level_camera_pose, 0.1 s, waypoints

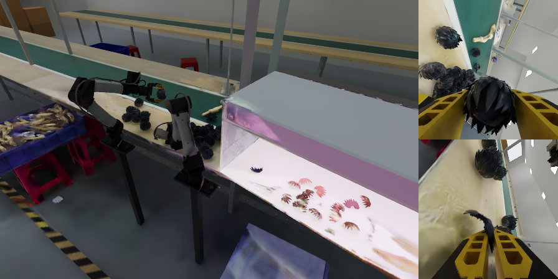R -245 793 1128, -40 32 86, 22 -88 42, 6. L -288 608 1273, 90 33 30, 14 -85 51, 62. Camera 825, 0 60 80, 100 0 0
R439698532460532586522412542006 L428652568590533530514415551062

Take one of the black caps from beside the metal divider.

R439701530459534585520413545002 L428652568589533530514415551051
